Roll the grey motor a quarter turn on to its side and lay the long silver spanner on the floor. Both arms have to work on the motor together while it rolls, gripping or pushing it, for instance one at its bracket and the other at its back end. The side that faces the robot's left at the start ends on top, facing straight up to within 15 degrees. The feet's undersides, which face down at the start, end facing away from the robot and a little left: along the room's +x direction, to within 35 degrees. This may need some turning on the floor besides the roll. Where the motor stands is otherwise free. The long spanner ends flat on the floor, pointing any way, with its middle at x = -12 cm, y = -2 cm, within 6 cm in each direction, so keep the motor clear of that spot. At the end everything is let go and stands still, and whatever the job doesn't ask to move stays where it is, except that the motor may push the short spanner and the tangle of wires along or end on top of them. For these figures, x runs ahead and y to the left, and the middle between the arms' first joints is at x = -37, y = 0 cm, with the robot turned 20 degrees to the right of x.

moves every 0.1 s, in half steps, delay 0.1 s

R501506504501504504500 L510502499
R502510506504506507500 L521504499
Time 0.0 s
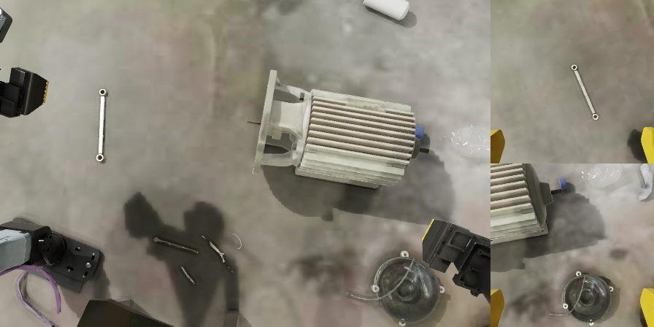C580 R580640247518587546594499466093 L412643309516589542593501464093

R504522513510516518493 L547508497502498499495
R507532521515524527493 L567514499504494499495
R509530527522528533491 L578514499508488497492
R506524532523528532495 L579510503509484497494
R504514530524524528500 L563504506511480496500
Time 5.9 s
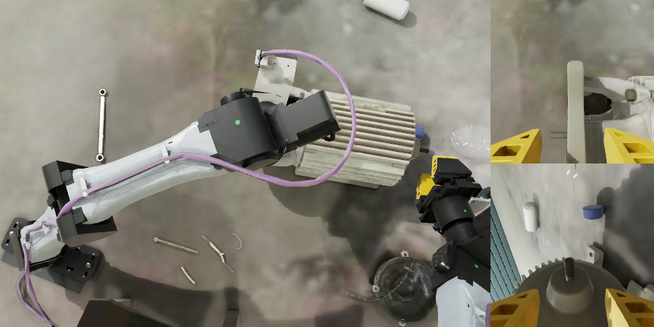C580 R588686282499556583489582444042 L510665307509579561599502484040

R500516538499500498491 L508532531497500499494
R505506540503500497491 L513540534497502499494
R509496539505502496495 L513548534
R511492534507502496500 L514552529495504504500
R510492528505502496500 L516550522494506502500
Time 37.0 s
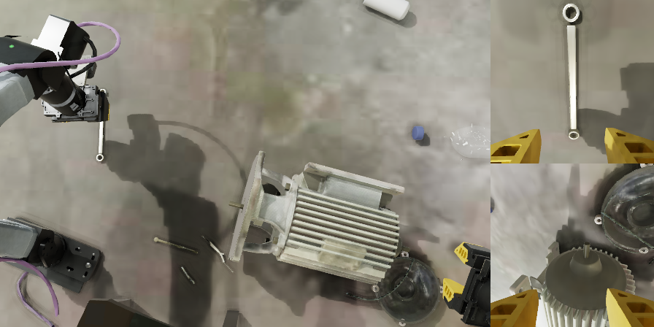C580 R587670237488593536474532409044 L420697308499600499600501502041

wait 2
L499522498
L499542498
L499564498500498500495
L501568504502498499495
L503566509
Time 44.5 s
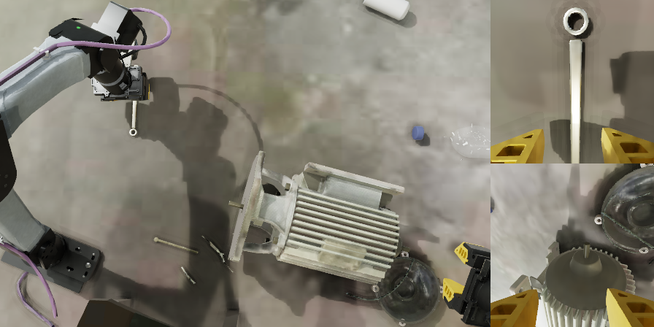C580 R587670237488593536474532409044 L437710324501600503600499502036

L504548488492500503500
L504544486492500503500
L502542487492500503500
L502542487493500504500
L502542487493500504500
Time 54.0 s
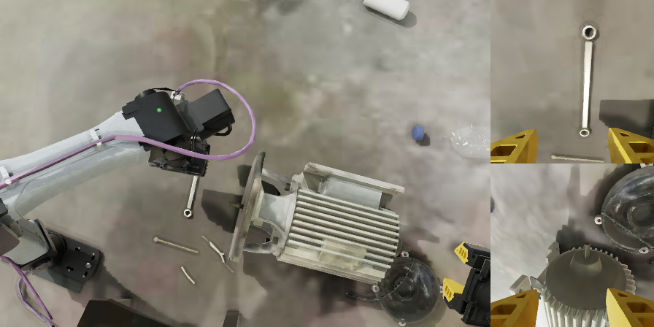C580 R587670237488593536474532409044 L470692284497600498598503481045

L492464501504504494500
L494468502504502494500
L499478503
L501490502
hold
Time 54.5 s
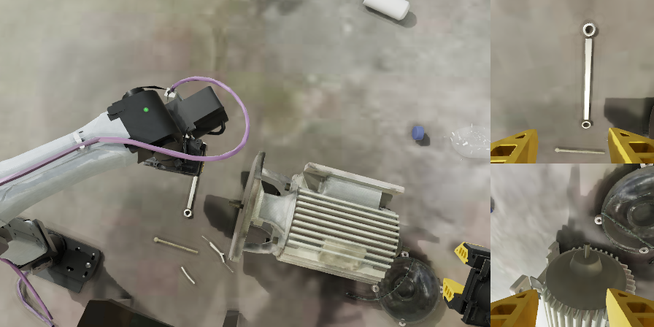C580 R587670237488593536474532409044 L469688284500600500598500480045

hold
hold
hold
hold
hold
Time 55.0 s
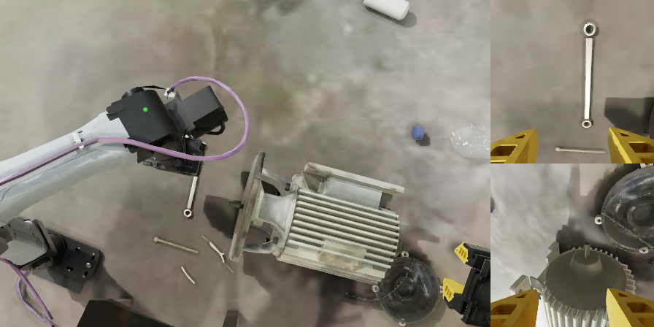C580 R587670237488593536474532409044 L468688284499600499598501480045

hold
hold
hold
hold
hold
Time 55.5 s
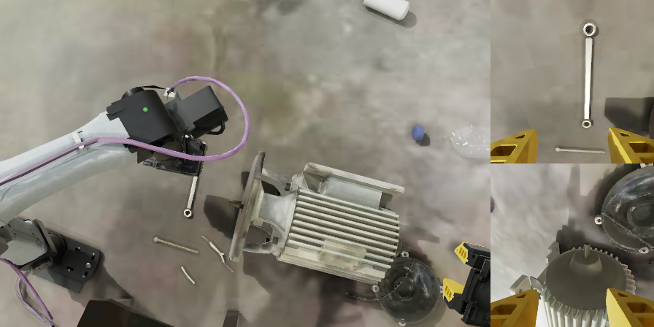C580 R587670237488593536474532409044 L468688284499600500598500480045

hold
hold
hold
hold
hold
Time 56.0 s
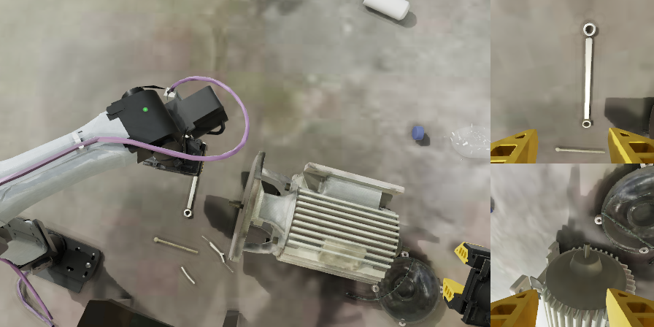C580 R587670237488593536474532409044 L468688284499600500598500480045

done
